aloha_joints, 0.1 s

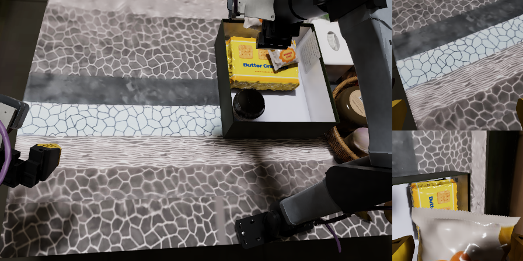R joints 3 95 114 -75 2 -77, 386 -299 334, 57 0 -82, 81 -19 56, 75. L joints -23 60 58 -45 8 8, 263 172 233, 57 -40 -72, -57 -82 1, 93. Camera 37 -17 730, 33 -21 -92, -25 -96 13
[-0.406, 1.043, 1.009, -0.782, 0.146, 0.147, 1.00, 0.044, 1.650, 1.997, -1.314, 0.026, -1.345, 0.81]

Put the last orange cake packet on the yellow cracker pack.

[-0.406, 1.043, 1.009, -0.782, 0.146, 0.147, 1.00, -0.003, 1.762, 2.020, -1.293, 0.000, -1.457, 0.77]
